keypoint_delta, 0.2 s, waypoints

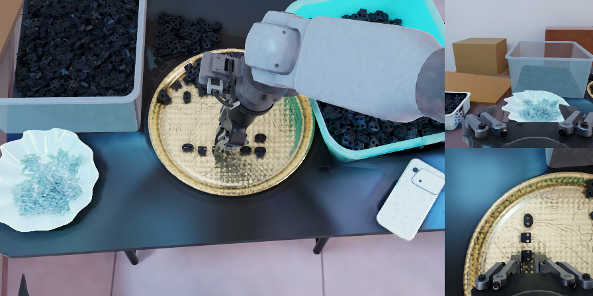R -8 900 425, -30 95 -3, 2 4 100, 20. L -318 771 160, -12 25 96, 99 -2 13, 90. Camera 915, 0 90 43, 100 0 0

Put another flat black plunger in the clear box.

R501502499501500514500499481
